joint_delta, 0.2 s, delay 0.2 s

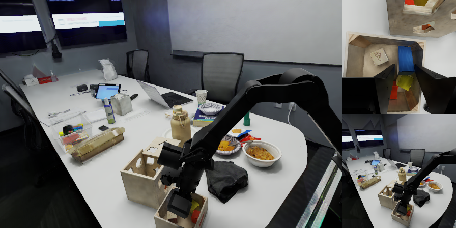R joints 37 129 76 -19 9 7, 379 250 63, 34 6 -94, 45 -89 11, 36. Camera 34 534 575, 71 -56 -42, -65 -75 -10

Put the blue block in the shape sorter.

R511505510496503550501
